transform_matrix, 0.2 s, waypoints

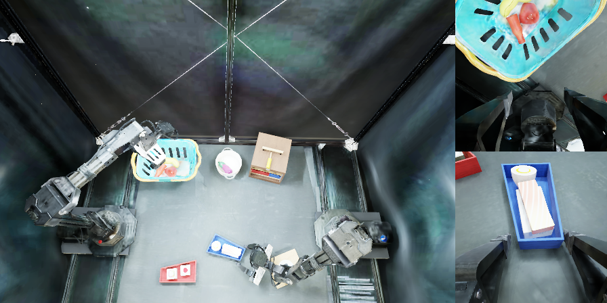R -87 -66 21, 37 80 -47, 91 -42 1, 61. L 210 284 254, -2 2 -100, -66 -75 0, 62. Camera -222 7 1252, 43 -1 -90, 1 -100 2
right matrix: 0.195 0.907 0.374 -0.087 0.429 -0.422 0.799 -0.066 0.882 0.005 -0.471 0.021; gripper: 0.061
left matrix: 0.754 -0.656 -0.020 0.210 -0.656 -0.754 0.017 0.284 -0.026 0.000 -1.000 0.254; gripper: 0.062

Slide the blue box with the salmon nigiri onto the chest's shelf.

right matrix: 0.193 0.906 0.376 -0.085 0.430 -0.422 0.798 -0.065 0.882 0.007 -0.472 0.018; gripper: 0.021
left matrix: 0.755 -0.655 -0.021 0.209 -0.655 -0.755 0.018 0.284 -0.027 0.000 -1.000 0.254
